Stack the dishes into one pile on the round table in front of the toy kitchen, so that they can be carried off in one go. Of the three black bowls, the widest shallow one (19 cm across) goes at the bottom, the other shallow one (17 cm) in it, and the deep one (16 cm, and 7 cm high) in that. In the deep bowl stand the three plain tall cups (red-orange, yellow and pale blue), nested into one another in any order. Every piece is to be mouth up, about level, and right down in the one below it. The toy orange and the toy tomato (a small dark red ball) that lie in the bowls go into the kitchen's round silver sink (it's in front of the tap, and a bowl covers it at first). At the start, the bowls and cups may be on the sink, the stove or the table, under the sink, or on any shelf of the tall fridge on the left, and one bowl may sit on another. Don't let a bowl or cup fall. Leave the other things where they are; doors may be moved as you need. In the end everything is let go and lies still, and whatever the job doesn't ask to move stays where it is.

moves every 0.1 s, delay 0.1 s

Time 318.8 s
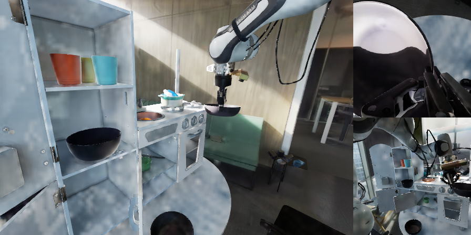C515 R556540432511598515464518408005e591445313

R511511485507508500495
R508513485507508500495
R505516485507509500495
R504521483508510500495
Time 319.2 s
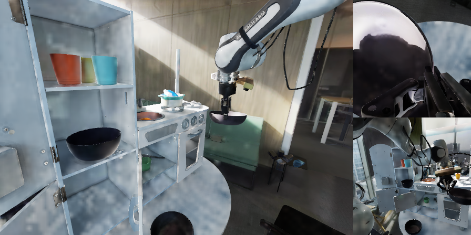C515 R559549423513598513458518411005e594444310

R502515489508508500495
R499516490508508500495
R496518490507509501495
R494523489507510501495
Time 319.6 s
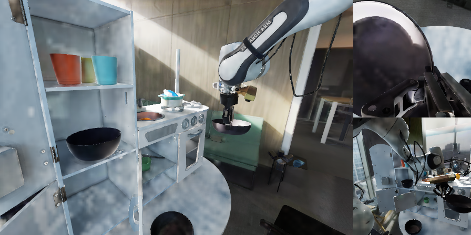C515 R560558415515598513451518415005e595443308

R495516494507508501495
R492519496507508500495
R489522498507509500495
R486528497507510500495
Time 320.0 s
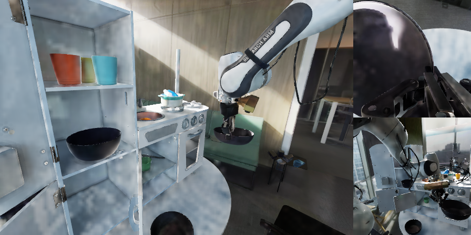C515 R560567408516598511445519419005e594443308

R486522502507508500495
R483525504507507500495
R481527505507508500495
R478532504506509500495
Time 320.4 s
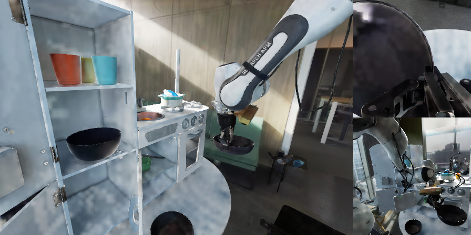C515 R557577403518598511439520423005e591444311

R480525507506508501495
R478527508506508501495
R476529509506508501495
R472533508506509500495
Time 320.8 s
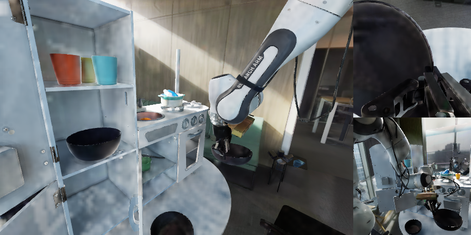C515 R553587400520598510433520428005e586446317

R475526510506507500495
R472528512506507500495
R470529515506508501495
R466533516506509501495
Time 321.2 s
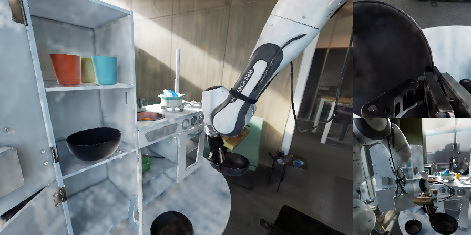C515 R548597396521597508429521433005e579450322

R470527517505507501495
R468529518505507501495
R466531518505508501495
R462535518505509501495
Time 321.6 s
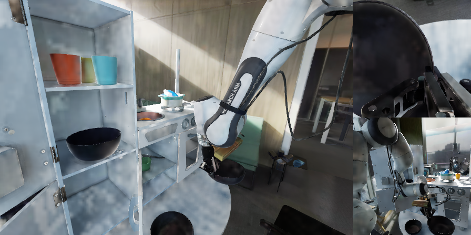C515 R542606395523597507424522438005e571454328

R466529517505508501495
R464532517505507501495
R462534518505507502495
R459537517505507502495
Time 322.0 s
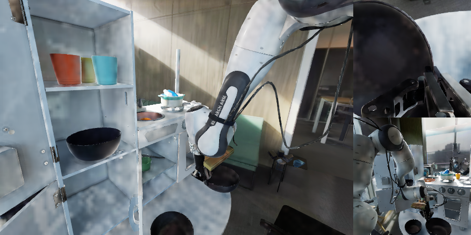C515 R536615394524597506421523443005e564461333

R464531517504505502495
R464533518504504502495e474533520
R463535519504503502495
R460539519505503503495
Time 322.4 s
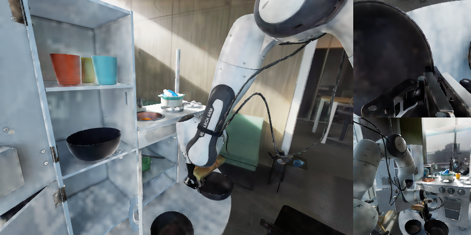C515 R529625393525597505419524446005e556468337

R465533519505502503495
R467535519505502502495
R469534519504501502495
R469533519504501502495
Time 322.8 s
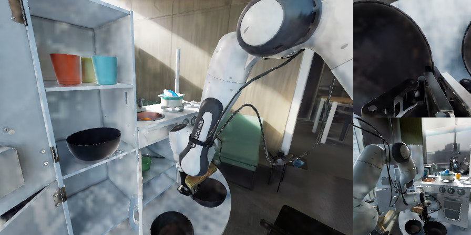C515 R523634394525597505419524446005e551476341

R471531518504501503495
R476522517505501503495
R480520516505502503495
R482517515505502502495
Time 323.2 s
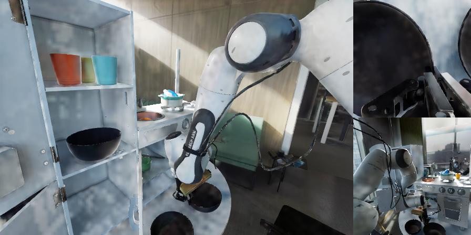C515 R519642395525597505419523446005e547483343

R484515515504502502495
R484514515504501502495
R485511515504501502495
R486511514504501503495
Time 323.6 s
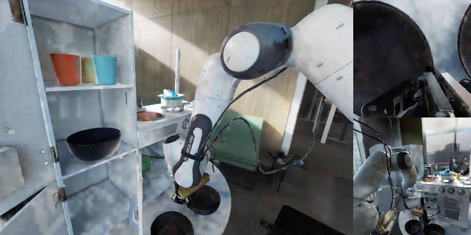C515 R518645395525597505419524446005e545486344

R486511514504501503495
R487512513504501503495
R487510513504501503495
R487508514504502503495
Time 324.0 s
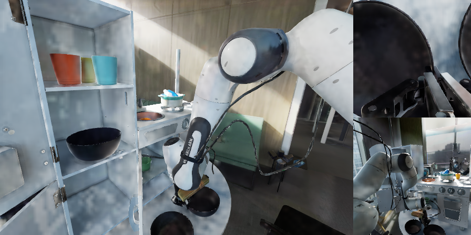C515 R518648395525597505419524446005e545488345

R487505514504502503495
R487503514505502502495
R487502514504501502495
R488502513504501502495
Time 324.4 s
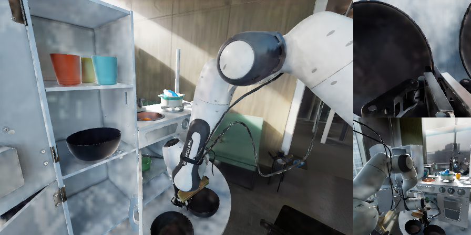C515 R517648395524597505419523447005e544489345

R490502512504501502495
R494502508503500501518
R498501505502500500518
R501500502501499500517
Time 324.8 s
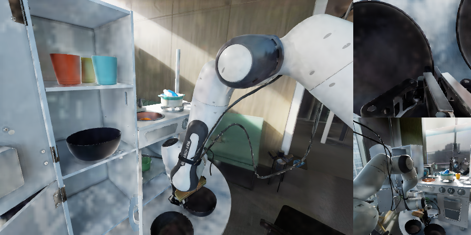C515 R514649398523597508417523449016e544490345

R502500501501499500507
R502500500
R502500499
R502499498
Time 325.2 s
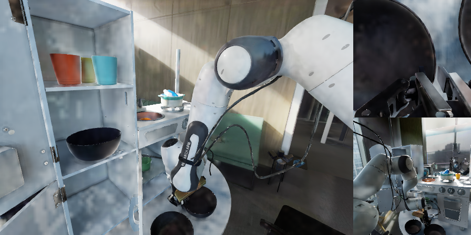C515 R515649399523597509418524448023e543490345

R501499498
R501499498
R501499498
R501499498
R501499498
R501499499
hold
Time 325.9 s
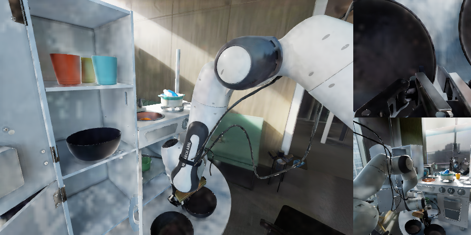C515 R515649398523597509418524448023e543490345

hold
R500498500
R500498500
R500498500
R500498500
R500498500
R500498500
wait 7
R498490499
R496480498
R494463492498501503500
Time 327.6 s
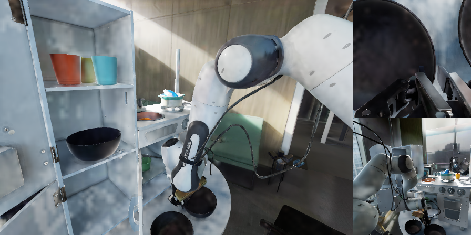C515 R514648399522597509418524448023e544488344

R494449485497502505500
R502446470493503512506
R512448459489505518506
R523454454487505523507
